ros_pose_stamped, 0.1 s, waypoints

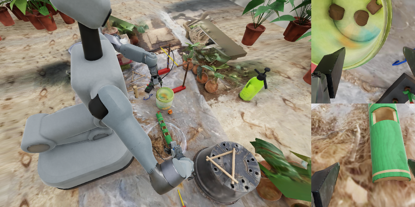R 297 -234 72, 2 74 -68, 100 -3 -1, 77. L 385 239 221, 14 -14 -98, -96 22 -17, 63. Camera 61 -565 1149, 21 56 -80, 94 -35 0
right_pose: {position: {x: 0.2971, y: -0.2345, z: 0.0716}, orientation: {x: -0.659, y: -0.635, z: -0.286, w: 0.284}}
right_gripper: {position: 0.0769}
left_pose: {position: {x: 0.3848, y: 0.2395, z: 0.2212}, orientation: {x: -0.617, y: 0.781, z: -0.098, w: 0.010}}
left_gripper: {position: 0.0634}

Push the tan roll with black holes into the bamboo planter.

right_pose: {position: {x: 0.3212, y: -0.2236, z: 0.0574}, orientation: {x: -0.656, y: -0.639, z: -0.287, w: 0.281}}
right_gripper: {position: 0.0781}
left_pose: {position: {x: 0.3195, y: 0.2590, z: 0.2204}, orientation: {x: -0.527, y: 0.840, z: -0.056, w: 0.121}}
left_gripper: {position: 0.0672}
